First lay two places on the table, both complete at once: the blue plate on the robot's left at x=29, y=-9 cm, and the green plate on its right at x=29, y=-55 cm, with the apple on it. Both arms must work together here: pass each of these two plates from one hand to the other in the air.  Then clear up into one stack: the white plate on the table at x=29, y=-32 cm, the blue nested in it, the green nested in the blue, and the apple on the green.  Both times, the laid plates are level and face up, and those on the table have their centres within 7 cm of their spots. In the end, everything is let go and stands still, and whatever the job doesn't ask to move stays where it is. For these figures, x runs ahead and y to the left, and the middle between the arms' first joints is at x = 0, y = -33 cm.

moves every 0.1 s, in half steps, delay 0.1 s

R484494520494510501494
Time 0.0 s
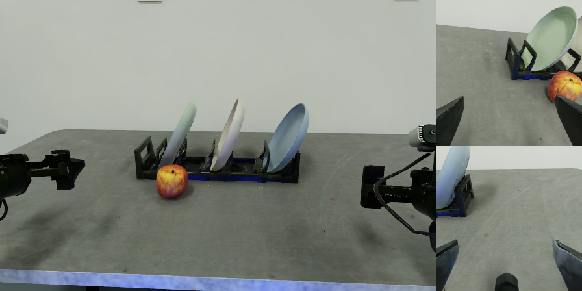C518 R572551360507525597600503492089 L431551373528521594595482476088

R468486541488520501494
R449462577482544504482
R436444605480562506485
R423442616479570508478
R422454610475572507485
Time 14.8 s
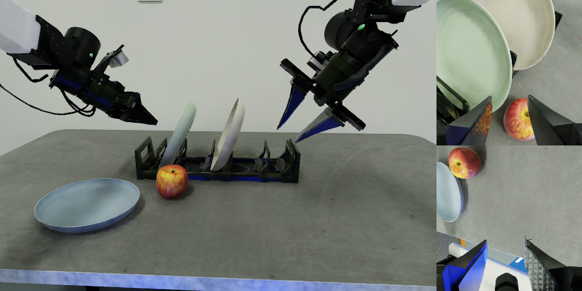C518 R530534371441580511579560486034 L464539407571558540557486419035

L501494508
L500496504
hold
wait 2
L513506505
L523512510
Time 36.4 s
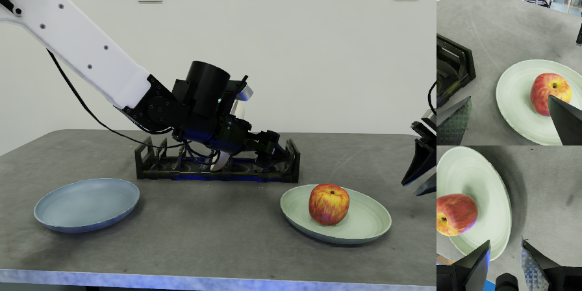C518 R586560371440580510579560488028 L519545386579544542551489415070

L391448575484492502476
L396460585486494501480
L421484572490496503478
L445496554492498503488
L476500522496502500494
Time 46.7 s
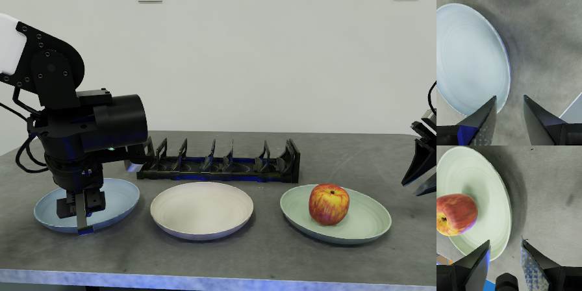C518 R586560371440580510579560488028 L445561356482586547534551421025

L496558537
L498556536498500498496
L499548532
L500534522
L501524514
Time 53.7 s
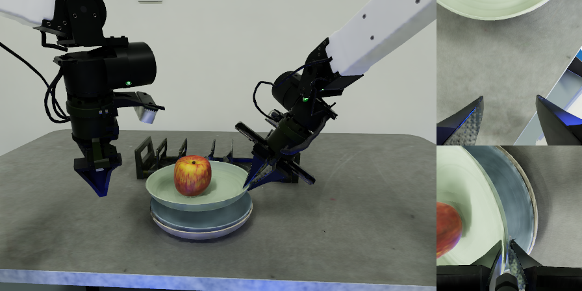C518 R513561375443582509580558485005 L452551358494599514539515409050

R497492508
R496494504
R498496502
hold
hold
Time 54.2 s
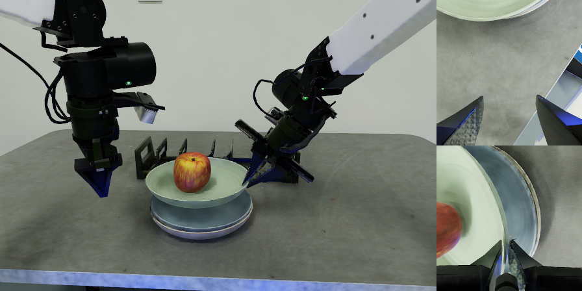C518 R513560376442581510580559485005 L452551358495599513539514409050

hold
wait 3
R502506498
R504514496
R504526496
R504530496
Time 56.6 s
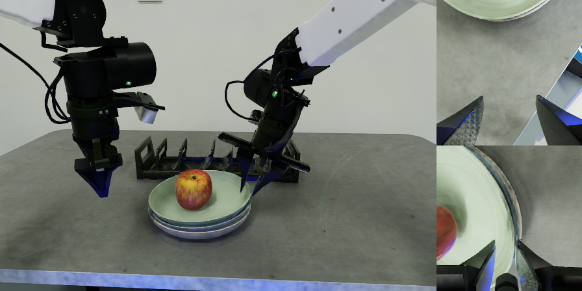C518 R515562375472596505594529484019 L452551358495599513539514409050

R588444477497502490524
R604438474499500492522
R588452471497498494520
R566468473495498494509
R532486483496498496505
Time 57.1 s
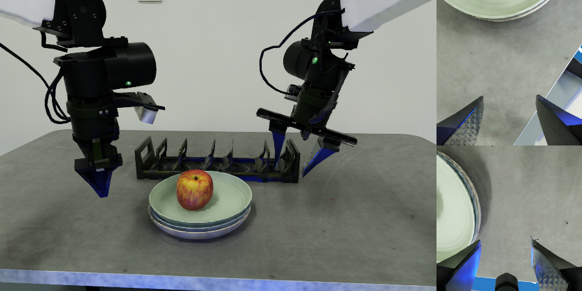C518 R534550371475597505595526482050 L452551358495599513539514409050

R515494490
R505500493
R506500495
R506500495
R506500495
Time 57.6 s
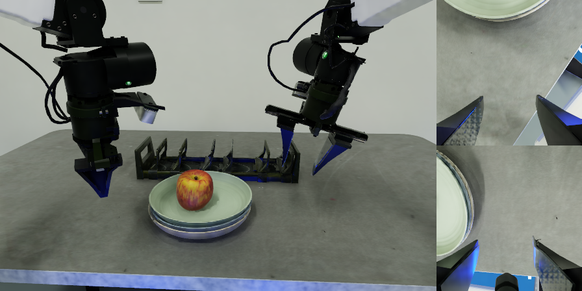C518 R535549370475597505595525483050 L452551358495599513539514409050

R504500498
hold
hold
hold
hold
hold
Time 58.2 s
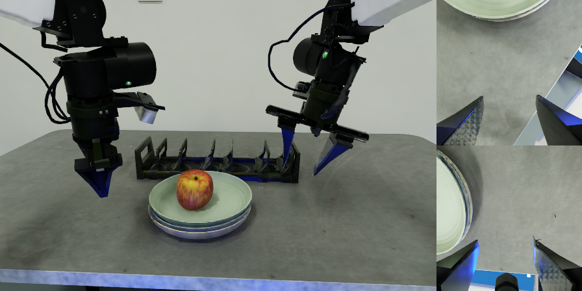C518 R536549370476597504595525483050 L452551358495599513539514409050

hold
hold
hold
hold
hold
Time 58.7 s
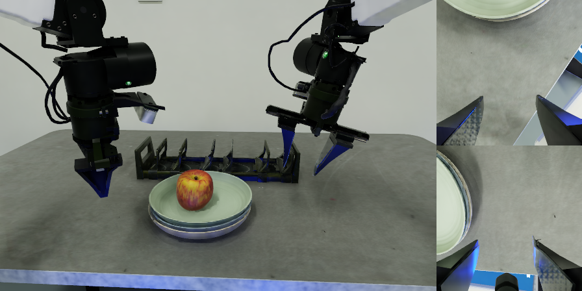C518 R536549370476597504595524483050 L452551358495599513539514409050

hold
hold
hold
hold
hold
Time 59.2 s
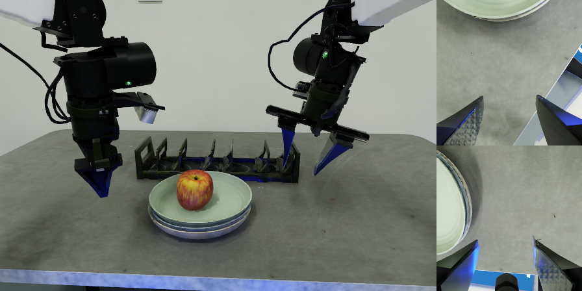C518 R536549370476597504595524483050 L452551358495599513539514409050

done
